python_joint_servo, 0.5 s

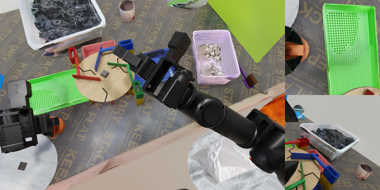R joints -27 -28 35 -126 -101 -3 -59, 545 -49 221, 87 35 -36, -13 -54 -83, 74. L joints -69 63 -70 -107 131 52 61, 474 249 63, 37 -5 -93, -15 -99 0, 20. Camera 169 21 705, 41 -15 -90, -34 -94 0
right.servo_j([-0.469, -0.494, 0.615, -2.196, -1.756, -0.059, -1.033])
right.gripper.move(0.074)
left.servo_j([-1.202, 1.104, -1.218, -1.861, 2.290, 0.905, 1.061])
left.gripper.move(0.020)

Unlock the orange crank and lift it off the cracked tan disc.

right.servo_j([-0.891, -0.497, 0.706, -1.788, -1.909, 0.380, -1.198])
left.servo_j([-1.174, 1.099, -1.227, -1.866, 2.246, 0.887, 1.033])
left.gripper.move(0.000)
